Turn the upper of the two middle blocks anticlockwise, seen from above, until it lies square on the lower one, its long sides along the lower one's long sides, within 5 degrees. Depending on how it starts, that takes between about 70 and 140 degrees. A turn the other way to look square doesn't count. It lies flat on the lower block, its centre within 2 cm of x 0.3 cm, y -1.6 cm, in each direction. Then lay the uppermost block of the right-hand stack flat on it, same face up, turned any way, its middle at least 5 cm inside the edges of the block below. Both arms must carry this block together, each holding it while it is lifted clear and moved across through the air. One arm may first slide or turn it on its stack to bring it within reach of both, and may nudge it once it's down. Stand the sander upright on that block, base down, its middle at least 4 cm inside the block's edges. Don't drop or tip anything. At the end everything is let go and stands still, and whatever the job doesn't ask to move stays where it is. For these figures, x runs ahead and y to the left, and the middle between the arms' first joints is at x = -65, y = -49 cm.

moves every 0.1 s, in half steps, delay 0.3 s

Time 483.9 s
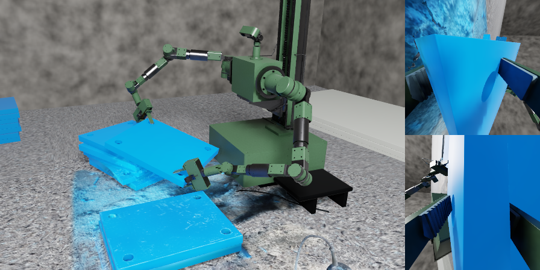C520 R417679770543560433445577533060e444579842 L467712657420542542459410514077e597666584

R497504501 L501504498
R497504501
R497504501
R497504501
R497504501 L500502500500500500514
R497504501 L500502500500500500510
R498504499 L500500500500500500507
R491512507504500506485
R494504504503500503493
R495506502501500503493
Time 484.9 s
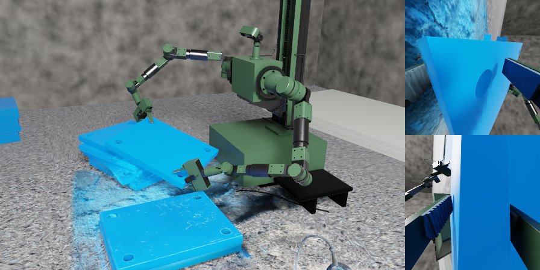C520 R418677770544559432446577533058e444579842 L468712657420543542459410515089e597666584

R497508503501500504493 L499494502501500503507
R497508503 L497490501502500505500
R495506502 L499496502
R495506502 L497494501
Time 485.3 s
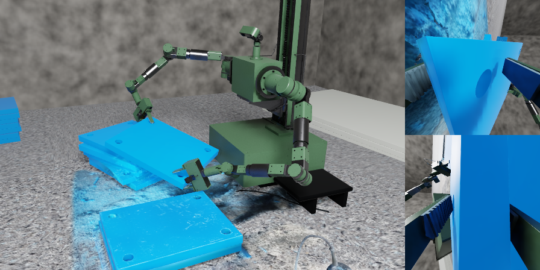C520 R418677770543560432446577533058e444578841 L468712657420543542459410515089e597666584

R497506503 L495492502503502503500
R497508503 L496492501
R497508503 L497492503502502505500
R497506503 L494492504502502507500
